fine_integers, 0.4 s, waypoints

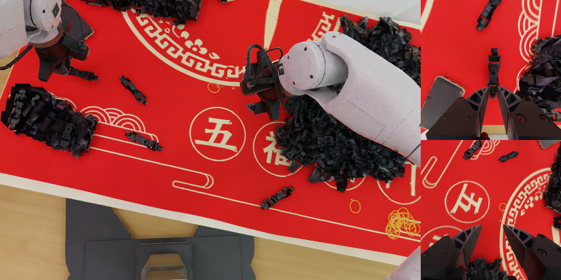R 443 -201 106, 16 28 -95, 95 20 22, 47. L 523 234 45, 0 0 -100, -97 26 0, 21. Camera 139 -4 851, 25 -13 -96, -3 -99 12
44266,-20115,10605,-18956,-23986,-5002,4676,52321,23428,4534,-19111,24896,-15,2129

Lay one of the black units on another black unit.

46878,-16612,7895,-13098,-28192,-2739,4638,50894,18333,4729,-15554,27283,-49,768
